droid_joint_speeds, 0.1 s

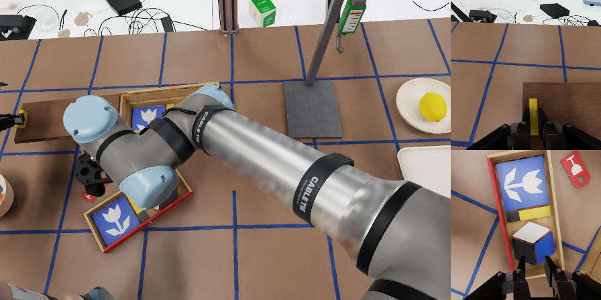R joints 135 -55 80 -115 -91 289, 409 208 115, 0 0 -100, 91 42 0, 29. L joints -49 -108 -125 -3 67 29, 600 584 135, 64 5 -77, 8 -100 0, 13. Camera 177 -12 798, 42 4 -91, -2 -100 -5

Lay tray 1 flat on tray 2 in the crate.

[0.07, -0.03, 0.08, -0.05, 0.00, -0.05, 0.68, 0.00, 0.00, 0.00, 0.00, 0.00, 0.00, 1.00]
